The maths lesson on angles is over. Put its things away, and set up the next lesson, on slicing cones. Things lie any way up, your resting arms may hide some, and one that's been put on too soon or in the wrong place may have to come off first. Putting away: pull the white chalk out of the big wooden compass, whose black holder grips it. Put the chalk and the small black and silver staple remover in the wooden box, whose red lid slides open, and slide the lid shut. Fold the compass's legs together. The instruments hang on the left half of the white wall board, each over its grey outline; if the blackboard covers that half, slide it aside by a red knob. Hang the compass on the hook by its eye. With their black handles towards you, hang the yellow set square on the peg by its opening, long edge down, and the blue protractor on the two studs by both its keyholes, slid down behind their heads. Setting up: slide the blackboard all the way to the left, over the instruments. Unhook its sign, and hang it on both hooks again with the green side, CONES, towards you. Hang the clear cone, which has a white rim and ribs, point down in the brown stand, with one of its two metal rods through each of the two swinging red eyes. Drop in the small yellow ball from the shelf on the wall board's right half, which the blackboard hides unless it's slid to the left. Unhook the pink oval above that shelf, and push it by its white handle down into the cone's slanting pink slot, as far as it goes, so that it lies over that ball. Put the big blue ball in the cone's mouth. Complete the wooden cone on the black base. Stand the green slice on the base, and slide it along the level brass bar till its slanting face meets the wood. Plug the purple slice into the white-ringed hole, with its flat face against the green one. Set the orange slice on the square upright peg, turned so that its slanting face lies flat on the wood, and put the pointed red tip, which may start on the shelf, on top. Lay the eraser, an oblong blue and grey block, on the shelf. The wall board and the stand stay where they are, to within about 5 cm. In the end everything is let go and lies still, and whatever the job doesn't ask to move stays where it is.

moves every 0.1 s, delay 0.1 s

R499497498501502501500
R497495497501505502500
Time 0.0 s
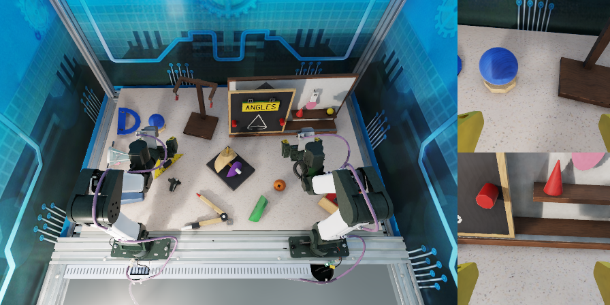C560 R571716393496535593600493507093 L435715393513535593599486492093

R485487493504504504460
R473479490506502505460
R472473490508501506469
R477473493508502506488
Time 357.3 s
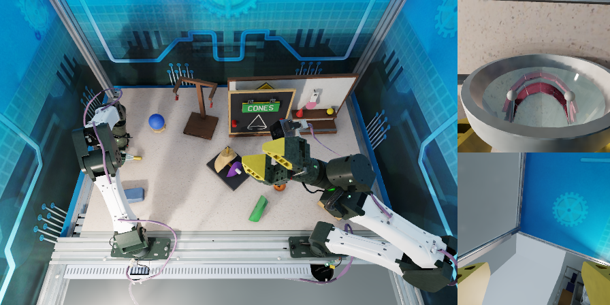C560 R516607314411454503455588513074 L389735378476594475485521596067

L500500500500500500488
L500500500500500500488
L500500500500500500494
L500500500500500500494
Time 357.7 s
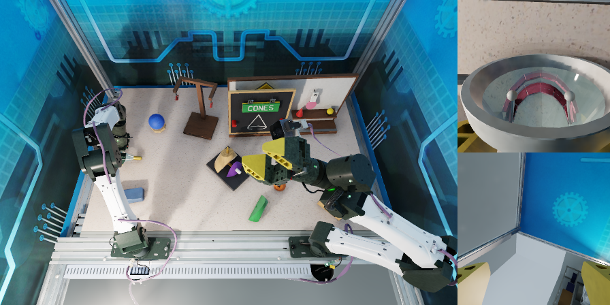C560 R516607314411454503455588513074 L389735378476594475485521596060

L500500500500499500494
L500500500500499499504
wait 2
R497508505504504498500 L501487497499500499500
R494516509508509496500 L502475493498500499500
R492526516514515493493 L503466497500500499500
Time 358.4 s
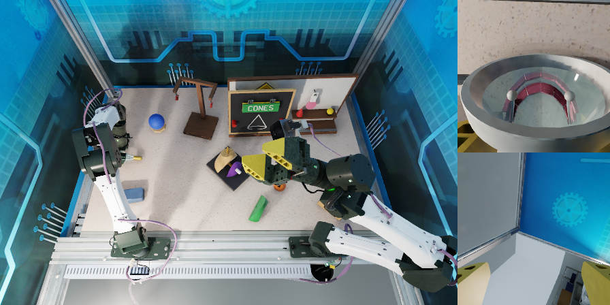C560 R516608314411455503456588515074 L389735378476594475485522596060

R490532521518519491493 L503457502503500499500
R488537525522522489486 L510458508506502498500
R487541528524524487486 L518461508508504496500
R487543529526524485486 L530464503509506492500
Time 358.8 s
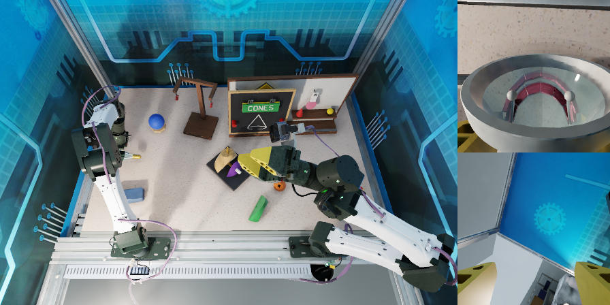C560 R512618318409461510467587536060 L389732378476594474485523596060

R486544531527525483486 L540463501511507488500
R484546533528524481488 L556460497513511484500
R483549534527523479494 L566458496516513482500
R484547534528522479500 L574456497518516480500
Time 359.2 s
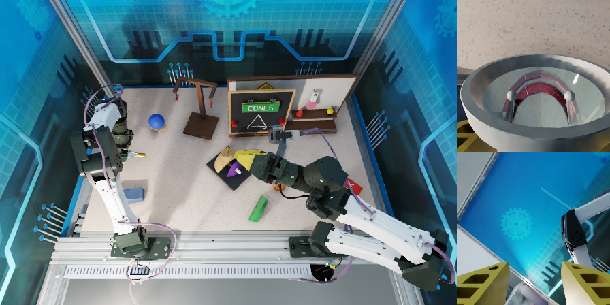C560 R508630325407470520489577562041 L399726377483597480493519598060

R486543533529521480500 L578454500520517478500
R488543532529519479500 L579454502521518477500
R488542532529518478500 L580455501521519475500
R488544533529516476500 L580455499520520475500
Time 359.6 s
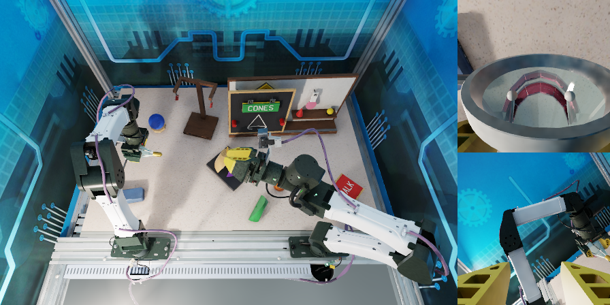C560 R501646333406485530516558580041 L419716375497600495512505599060

R489541532529515476500 L580454499520521474500
R489542532529514474500 L578454499519521475500
R490544531528512473500 L575455498518520475500
R490544530527510473500 L566459498516518478500
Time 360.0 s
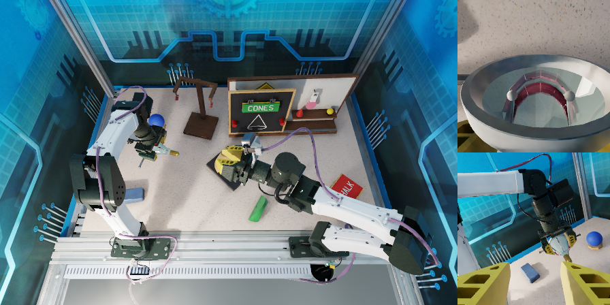C560 R496660341408499539537529588041 L440708373514599507530489595060

R490544530527509472500 L557462498514516480500
R490543529525507473500 L544467499512512483500
R490540528523506475500 L535469500511509485500
R492530524519504479500 L526471502511506488500
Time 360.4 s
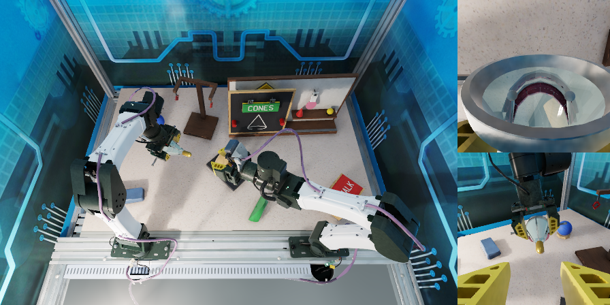C560 R492676348412515545545495589041 L452704372526596509540481590060

R493520522516503484500 L521472502510505489500
R493508519514502490500 L519473502510504490500
R492500518512502494500 L518474502510504490500
R485496520509502497500 L518474502510504490500
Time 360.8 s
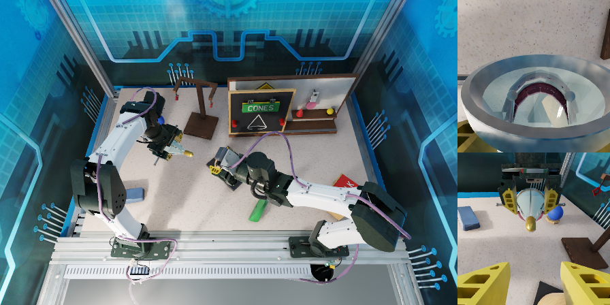C560 R491687351416525548543477587040 L454703372528596509541479589060

R478496522506502499500 L518474502509504490500
R478495521504501500500 L518475502509504491500
R482495518503501501500 L517475502509504491500
R489491513503501502500 L517475502509504491500
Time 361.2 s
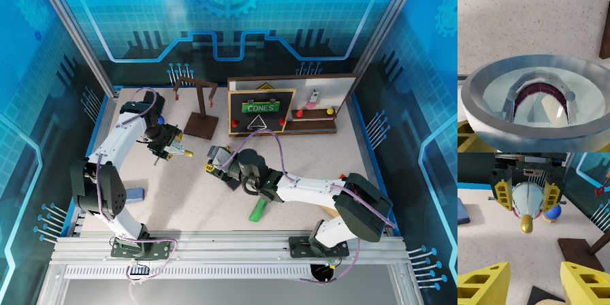C560 R485691356418528550541470586040 L454703372528595510541479589060

R493489510503501503500 L517475502509504491500
R495489509502501503500 L517475502509504491500
R495489508502501503500 L517475502509504491500
R495489508502501503500 L516477502508503491500
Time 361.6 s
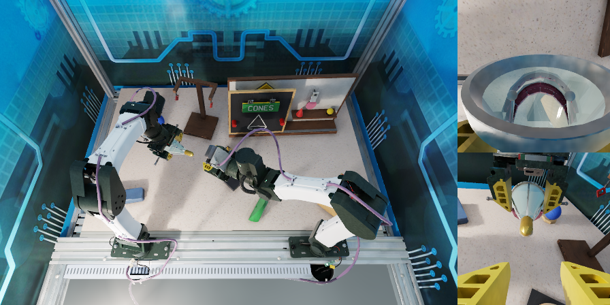C560 R484691357418528550541469586040 L454703372529595510541478588060

R495489508502501503500 L512483502506502493500
R495490508502501503500 L507491503503501496500
R495490508502501503500 L504496504502501497500
R495490508502501503500 L504496504
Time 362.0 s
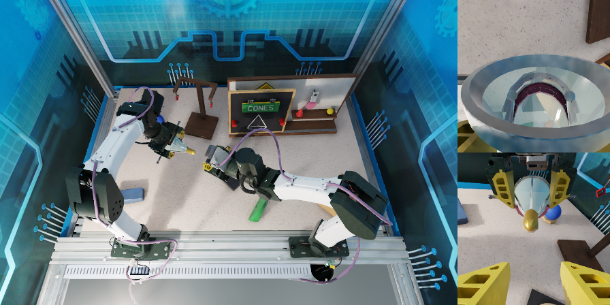C560 R484691357418528550541469586040 L457698372535593515542470586060

R495490508502501503500 L504497504
R496490508502501503500 L503497504
R497492507501501502500 L503497504
R498493506 L503497504
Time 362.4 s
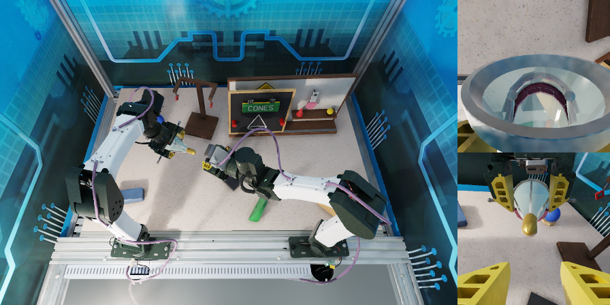C560 R484690357418527550542469585040 L457698372535592515542470586060

R498493506 L503497503
R498494506 L503497504
R498495505 L503497504
R498496505 L503497504
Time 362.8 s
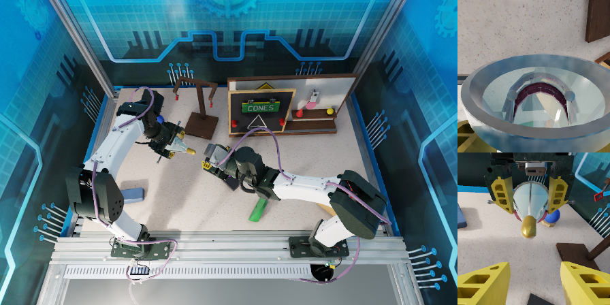C560 R483689357418526550542469585040 L457698372535592515542470586060

R498496505 L503497503
R499496506 L503497503
R499496506 L502497503
R498496505 L502497503
R498496505 L502497503
R498496505 L502497503
R499496506 L502497503
R499496506 L502497503
R499496506 L502497503
R498496505 L502497503
R498496505 L501498503
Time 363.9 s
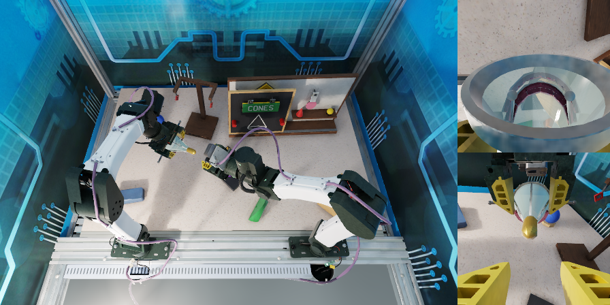C560 R483689357417526550542469585040 L458698372536592515542469585060

R498497504 L501498502
R499499503 L500498502
R499499503 L500498502
R499499503 L500498501
R499499502 L500498502
R499499502 L500498502
R500500502 L500498502
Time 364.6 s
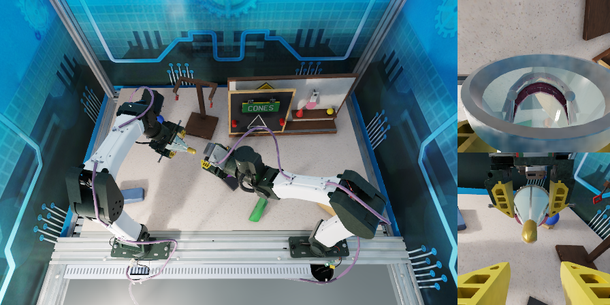C560 R483688358417525550542468585040 L458697372537592516542469585060

R500500502 L500498502
R493499506501501502500 L500498502
R486498509502500503500 L500498502
R479500513502500503500
R478499513502500503500
R479498512501500503500
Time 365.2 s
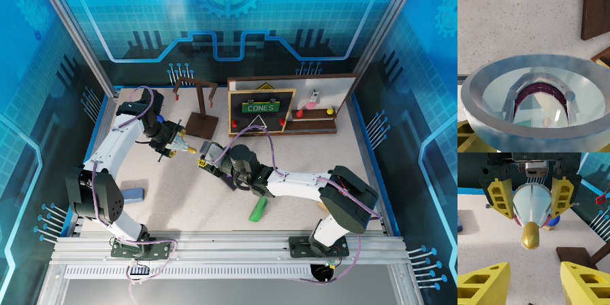C560 R480690360417525550542468585040 L458697373537592516542468585060

R483498509501500503500
R486498507
R488499505
R489499504
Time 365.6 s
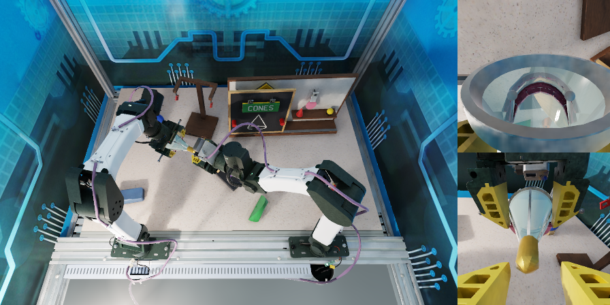C560 R474691364417524551543468585040 L458697373537592517542468585060

R489499503
R489499503
R489499503
R490499502
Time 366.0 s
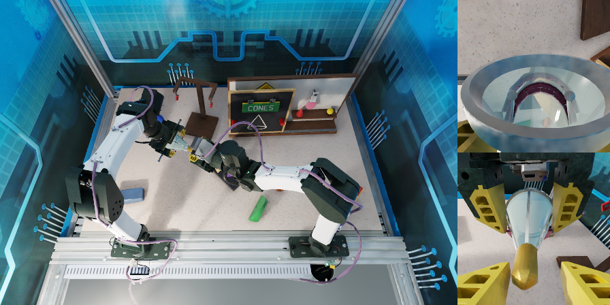C560 R472691365417524551543468585040 L458697373537592517542468585060

R493499501
R495499499
R496499498
R496499498
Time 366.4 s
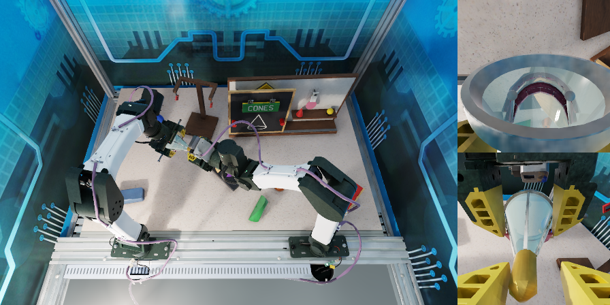C560 R470691366417523551543468584040 L458697373537592517542468585060

R496499498
R496499498
R496499499
R497499499
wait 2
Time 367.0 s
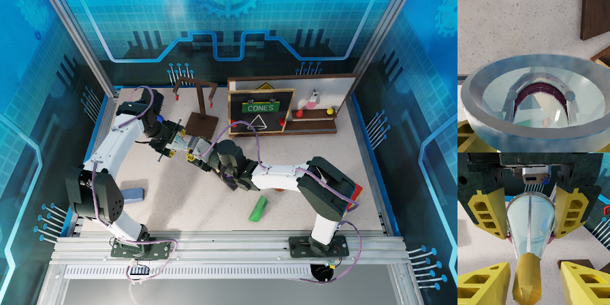C560 R469691366417523551543468585040 L458697373537592517542468585060

R499499500500500501494
R500500500500500500494
R500500500500500500488
R500500500500500500488
R500500500500500500488
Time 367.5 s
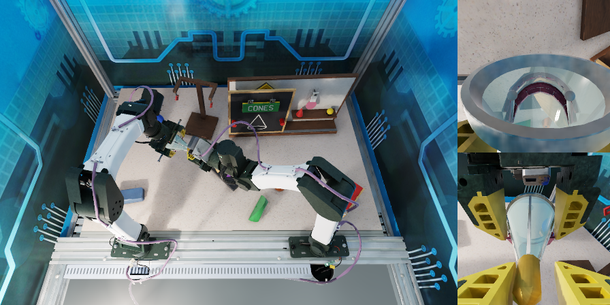C560 R469691366417522551543468585028 L458697373537592517542468585060

R500500500500500500488
R501500501500500500488 L500502499
R502500502500501500490 L499502498
R501500502500501500494 L499502498
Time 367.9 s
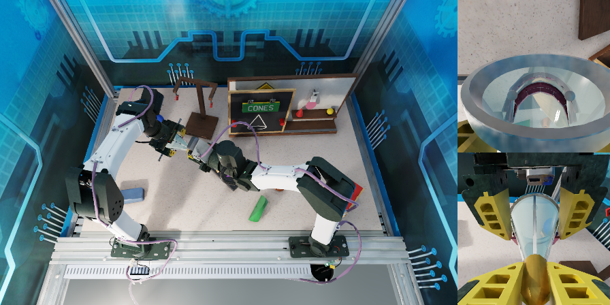C560 R469691365417523550542468585017 L458696373537591517542467585060

R501500502500501500494 L499502498
R501500502500501500494 L500502498
R501500502500501500504 L500502498
R501500502 L499502498
R501500502 L499502498
R501500502 L499502498
R501500502 L500502498
R501500502 L500502498
R501500502 L499502498
R501500502 L499502498
R501500502 L499502498
R501500502 L500502498
R501500502 L500502498
L499502498
L499502498
L499502498
L500502498
L500502498
L499502498
L499502498
L499502498
L500502498
L500502498
L500502498
L499502498
L499502498
L499503496498500501525
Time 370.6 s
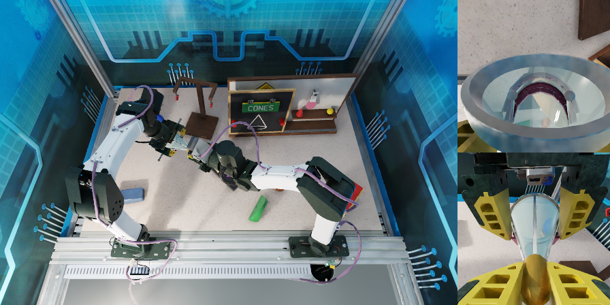C560 R469691365417523550542468585017 L458696373537591517542467584060

L499503494497500501525
R500498498 L494497491496500501515
R498492496500497502500 L490491488495499502500
R498489495501496503500 L488483487495500502500
